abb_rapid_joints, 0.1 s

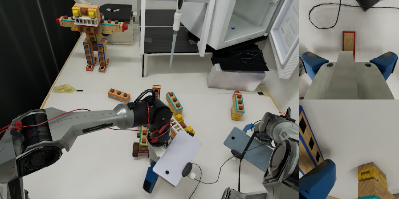R joints -31 75 -31 -3 20 -26, 271 -467 34, 37 -33 -87, 68 73 1, 65. L joints -64 116 -88 -12 64 -155, 140 -106 26, -15 -24 -96, -79 61 -2, 52. Camera -136 -16 705, 66 -5 -75, -3 -100 5
T_ROB_R: MoveAbsJ [-30.9,74.9,-30.9,-3.0,20.2,-25.5], vmax, fine, tool0;
T_ROB_R: g_MoveTo 65.4;
T_ROB_L: MoveAbsJ [-64.1,116.1,-87.9,-12.4,63.9,-155.2], vmax, fine, tool0;
T_ROB_L: g_MoveTo 52.4;

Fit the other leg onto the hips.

T_ROB_R: MoveAbsJ [-31.1,76.7,-30.5,-4.4,17.9,-25.0], vmax, fine, tool0;
T_ROB_R: g_MoveTo 66.2;
T_ROB_L: MoveAbsJ [-64.4,116.2,-85.4,-12.6,60.7,-153.9], vmax, fine, tool0;
T_ROB_L: g_MoveTo 53.2;
